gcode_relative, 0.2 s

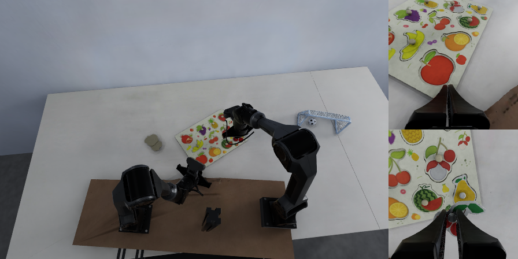R 326 -166 74, 9 -2 -100, 32 -95 5, 11. L 191 14 16, 61 -41 -68, -55 -83 0, 0. Camera -98 40 976, 46 -1 -89, -3 -100 -1

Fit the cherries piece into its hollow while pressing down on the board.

T1 G91 G1 X2.0 Y23.7 Z0.3 A0.3 B-0.2 C8.3 S0.0
